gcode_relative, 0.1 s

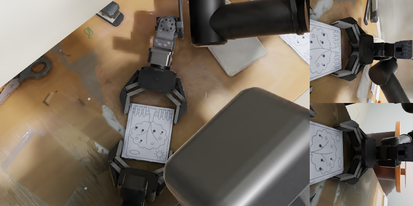R 251 -24 9, -58 75 -31, 79 61 0, 104. L 221 10 9, 58 -75 -31, -79 -61 0, 103. Camera 90 102 1043, 18 -15 -97, -66 -75 0

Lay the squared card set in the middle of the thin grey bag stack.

T1 G91 G1 X1.8 Y-2.4 Z0.2 A0.0 B0.0 C0.0 S96.3
T2 G91 G1 X-1.8 Y1.5 Z0.0 A-0.1 B-0.1 C-0.1 S95.7
